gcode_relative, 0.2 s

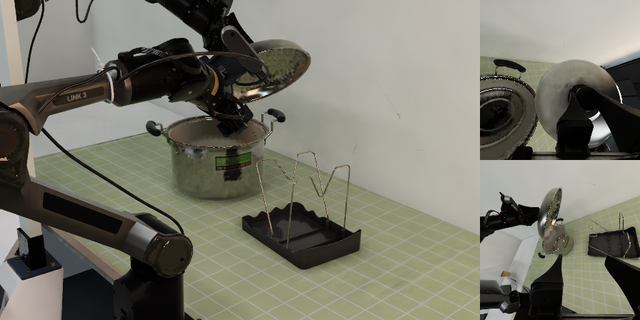R 209 -184 287, 72 52 -46, 15 -76 -63, 76. L 398 6 321, 44 -71 -54, -28 -69 67, 36. Camera -413 -1005 584, 58 73 -36, 78 -62 0

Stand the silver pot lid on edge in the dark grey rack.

T1 G91 G1 X16.6 Y1.7 Z21.5 A5.3 B0.8 C-0.7 S70.9
T2 G91 G1 X-0.2 Y-11.1 Z2.5 A-4.3 B1.4 C0.7 S0.0
